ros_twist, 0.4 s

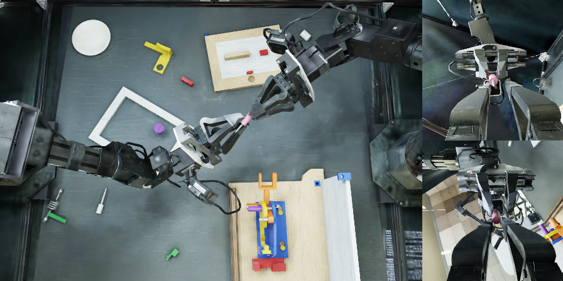R 60 -77 223, -53 80 -29, -12 -41 -91, 9. L 50 -51 205, 40 -86 31, -15 -39 -91, 17. Camera -122 3 857, 20 0 -98, 1 -100 0

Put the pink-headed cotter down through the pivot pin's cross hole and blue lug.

right_twist: {linear: {x: 0.000, y: 0.001, z: 0.001}, angular: {x: 0.01, y: 0.00, z: 0.00}}
right_gripper: {position: 0.003}
left_twist: {linear: {x: -0.017, y: 0.031, z: -0.013}, angular: {x: 0.00, y: 0.00, z: 0.00}}
left_gripper: {position: 0.015}
